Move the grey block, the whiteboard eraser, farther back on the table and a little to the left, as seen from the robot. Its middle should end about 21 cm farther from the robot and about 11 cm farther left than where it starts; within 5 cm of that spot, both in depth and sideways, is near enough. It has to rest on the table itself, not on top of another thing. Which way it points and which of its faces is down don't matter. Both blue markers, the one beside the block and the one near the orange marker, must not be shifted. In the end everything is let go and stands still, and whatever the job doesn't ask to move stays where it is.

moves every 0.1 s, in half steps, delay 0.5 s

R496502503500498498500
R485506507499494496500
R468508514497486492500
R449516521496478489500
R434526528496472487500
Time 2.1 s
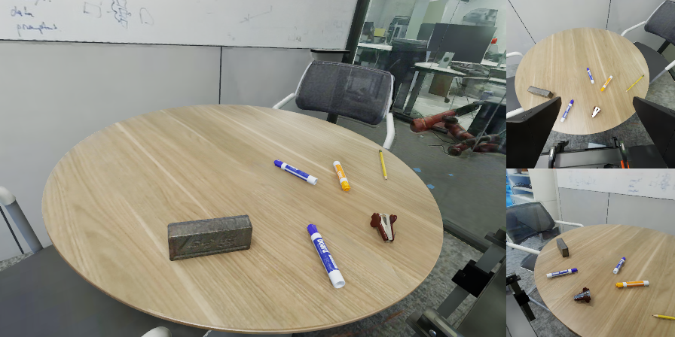C531 R572491322462566564586499552087

R422536530493466485500
R410546532493460483500
R400558530493456483500
R393570527493454483500
R390582522493452483500
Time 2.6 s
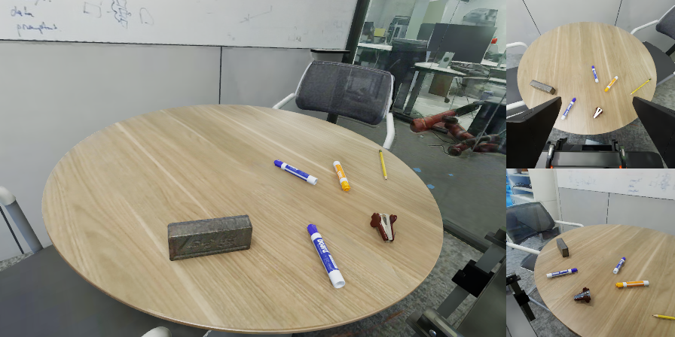C531 R564495325459570558579496561087

R389596514491450483500
R391604505492450487500
R396612496492450489500
R404616489492452491500
R414616483492454491500
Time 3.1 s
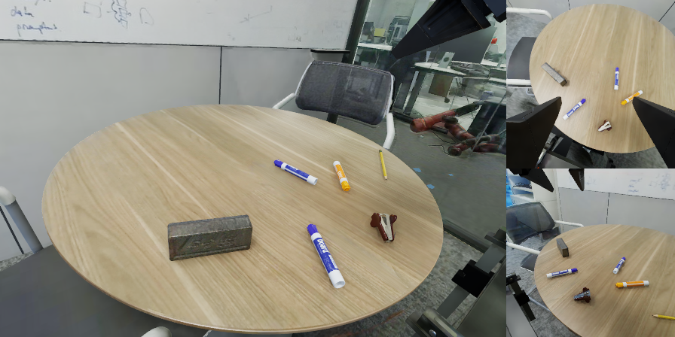C531 R541510332452580536551492586087

R427612477493458493500
R439602474495464495500
R450590472496468499500
R461574476496474499500
R472556481496482499500
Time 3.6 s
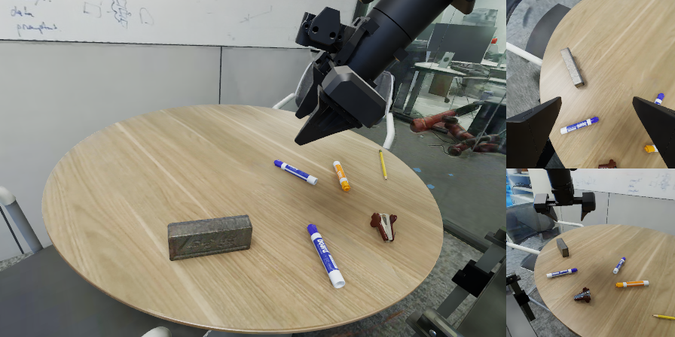C531 R516538331452587507510497600087

R484532491498490500500
R495510497
hold
hold
hold
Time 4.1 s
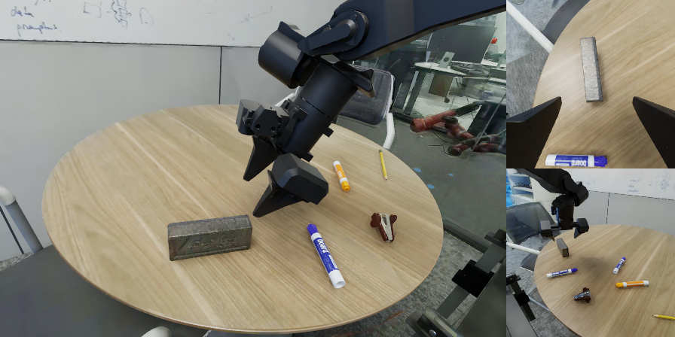C531 R503562324455589489481503598087

hold
R496510501
R492522499
R491530497
R493532497
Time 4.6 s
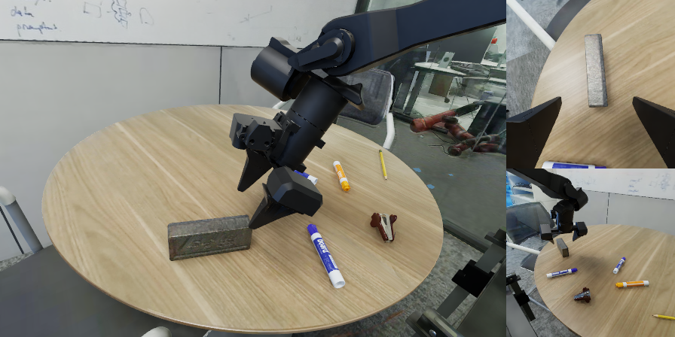C531 R502565323456589486478504598087

R491528497
R494524499
R496524499500500500483
R494524501500500500483
R494526501500500500494
R496518499500500500508
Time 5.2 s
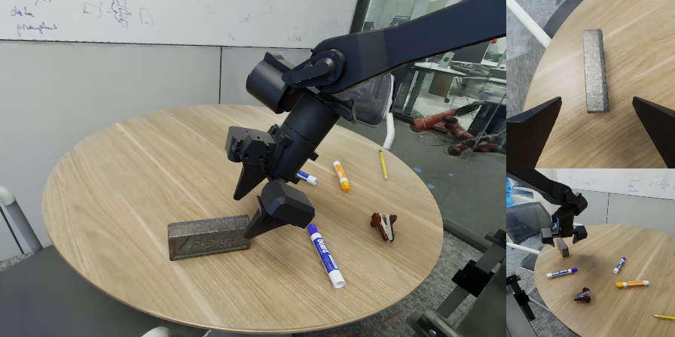C531 R501570323455588487478504597087

R498512498500502500486
R498510500500502500491
R498508500499512506473
R498502500499524514482
R496500501498530521486
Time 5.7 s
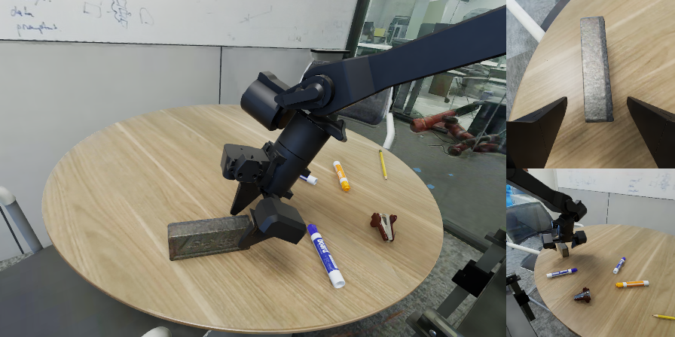C531 R499577323455588486478504597070

R496498503498528525506
R498496502499526527500
R498496502501524528500
R498496500501522528500
R498498502503520530500
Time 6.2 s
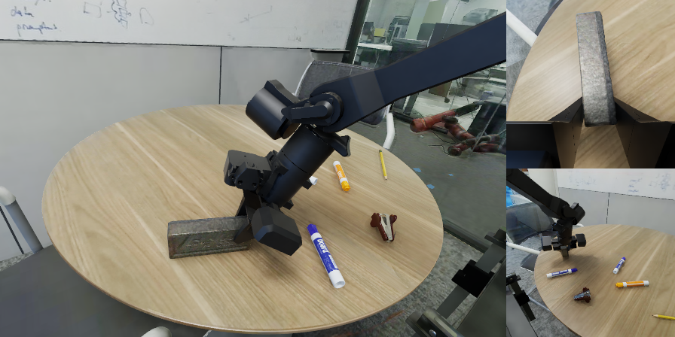C531 R499579322449586492489503599032

R498496502504518532500
R498496500506516531500
R498496500506514533500
R498498502508514533500
R500500500504508520465
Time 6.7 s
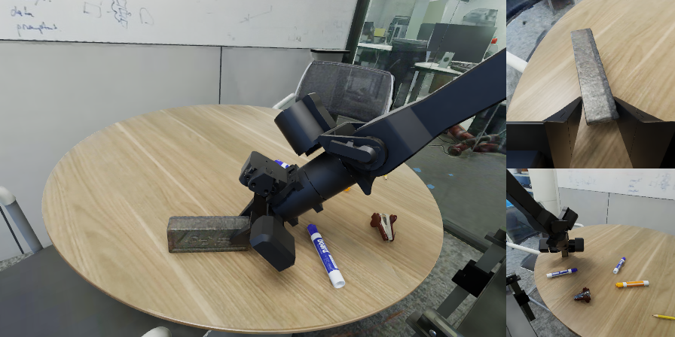C531 R498578323430572505510502599035

R500500500501502506465
R500498502500500500474
R500498502500500500475
R500500500500500500475
R500488500
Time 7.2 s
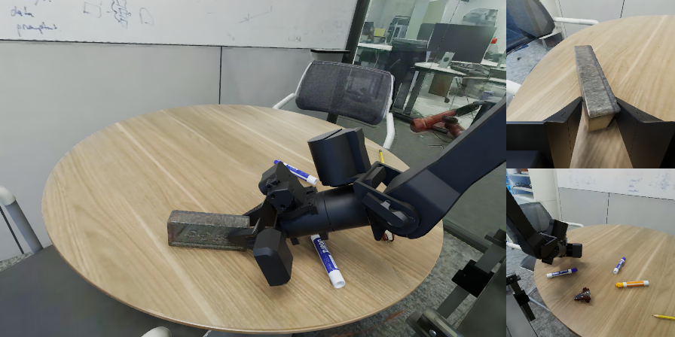C531 R497577324415549519523501597031

R500476500
R500480500
R496480503
R494480503
R491472506
R491468508
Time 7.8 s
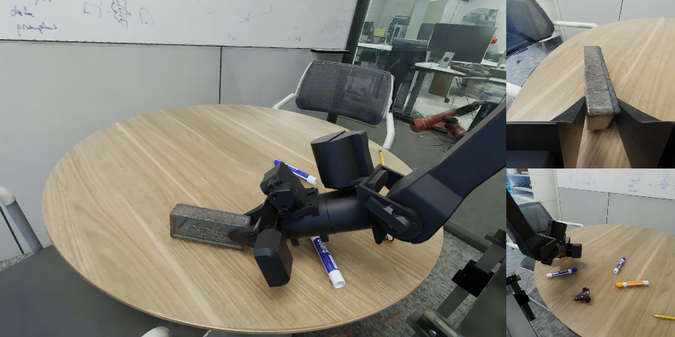C531 R497576323415549519523502597026

R494480503
R498492500
hold
hold
hold
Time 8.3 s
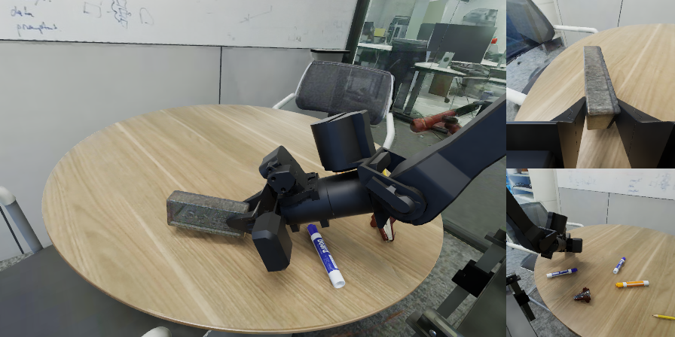C531 R496571324415549519523502597026

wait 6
R495500505
R482500511500504500490
R467502520500508500490
R452506527500510498490
R441508531500512498490
R433506534500514498490
R431504533500516500490
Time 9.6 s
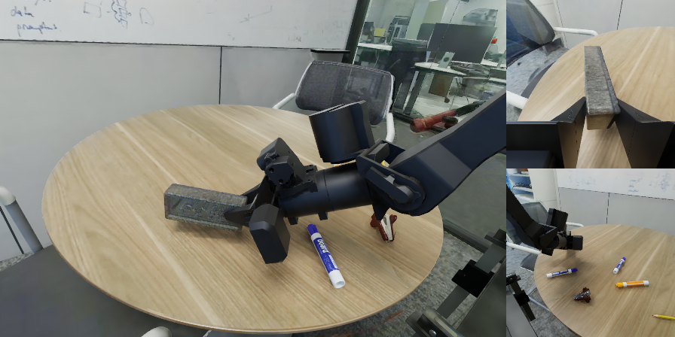C531 R495569325415549520523502597026

R430506529500516500490
R433506524500516500490
R438502519500518500490
R446502514500516500490
R455500508500514500490
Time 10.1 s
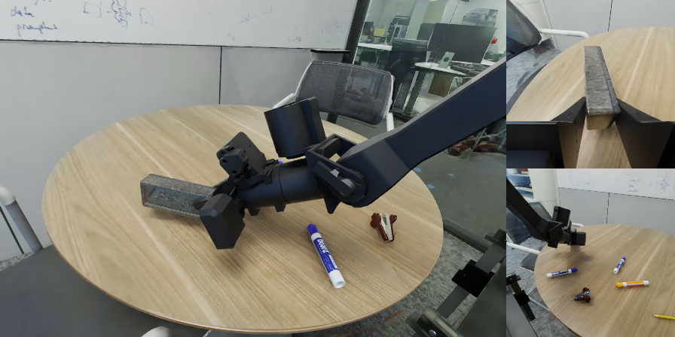C531 R481571333418550528533501594026

R464500504500510502490
R476502502500508502490
R486502502500506500490
R494500501
hold
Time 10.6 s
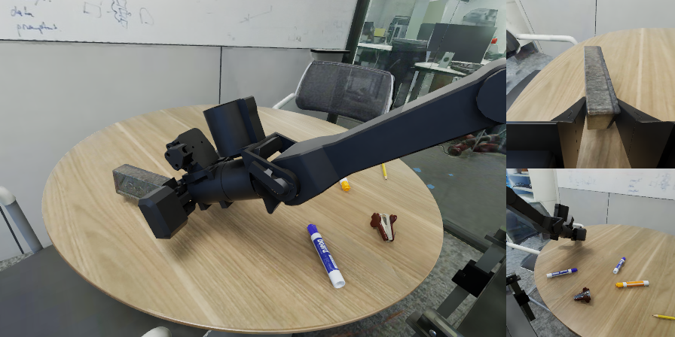C531 R466572338423550540546499589026

hold
hold
hold
hold
R502506500
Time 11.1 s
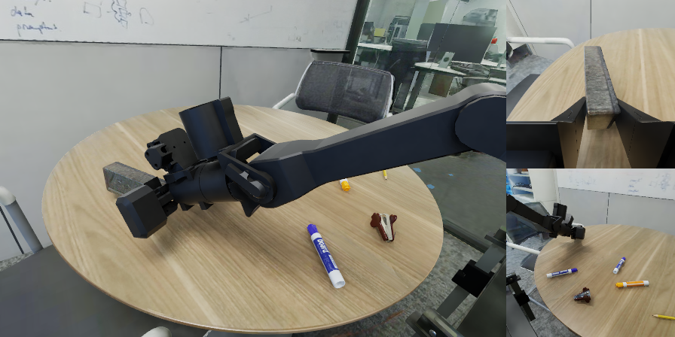C531 R461573338425550544550499587025

R500508498
R500510500
R500510500
R500510500
R500508500
R500508500
R500508500
R500508500
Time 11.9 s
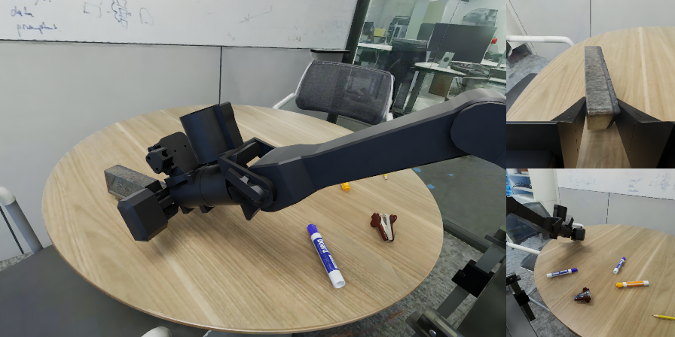C531 R461574338425550544550499587025

R500510500
R500510500
R500506500
hold
hold
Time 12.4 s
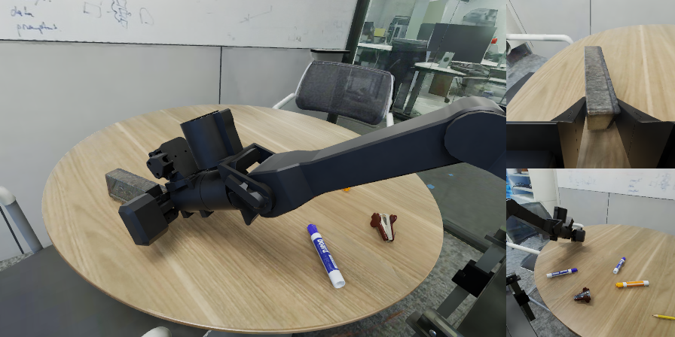C531 R461576338425550544550499587025

hold
hold
R500500500500500500519
R500500500500500500519
R500500500500500500519
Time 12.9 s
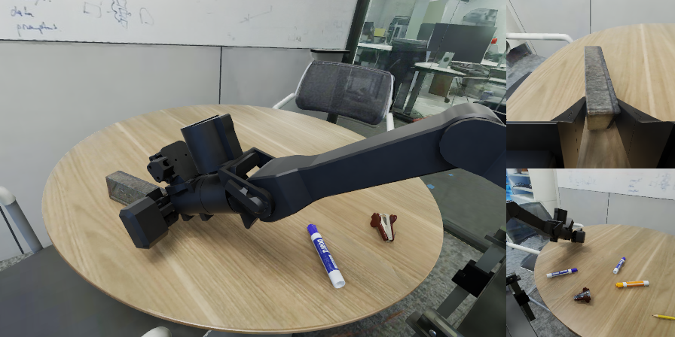C531 R461578338425550544550499587025

hold
hold
hold
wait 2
R507500495500500502500
R515500491501500504500
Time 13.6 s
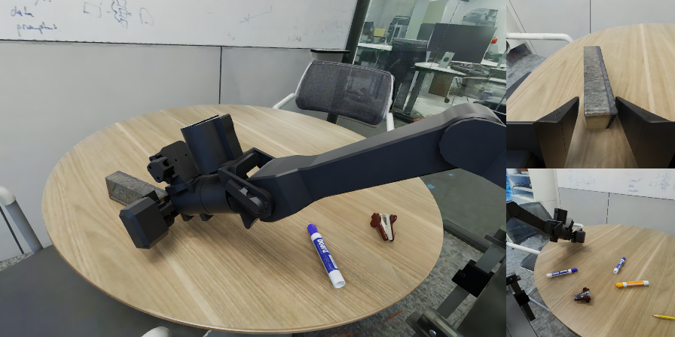C531 R461578338425550544550499586043

R517500491503500506500
R513498494
R511498492503500504500
R511498492
R509500494503500504500
R508498497
R508498497
